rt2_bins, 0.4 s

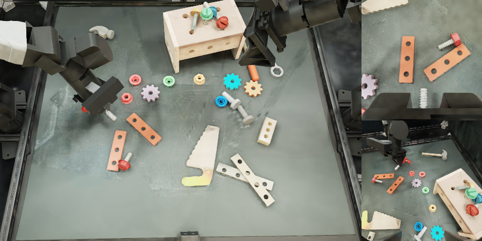R 74 -128 239, 17 73 -66, 98 -22 1, 74. L 22 214 44, -31 -41 -86, -73 68 -6, 10. Camera -319 30 758, 40 -2 -92, -1 -100 2

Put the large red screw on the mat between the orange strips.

0 128 128 128 128 128 128 1 128 129 114 138 130 129 255
